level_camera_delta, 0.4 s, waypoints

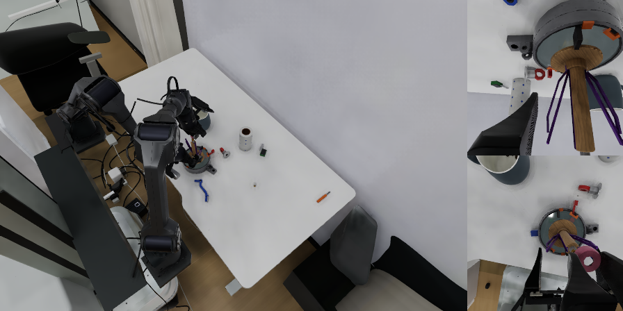R -150 893 682, 8 99 13, 78 2 -62, 26. L -173 989 661, 42 72 56, -80 1 60, 98. Camera 1095, 0 84 55, 100 0 0

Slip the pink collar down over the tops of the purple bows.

R492508500497500500474 L500500501500499500501
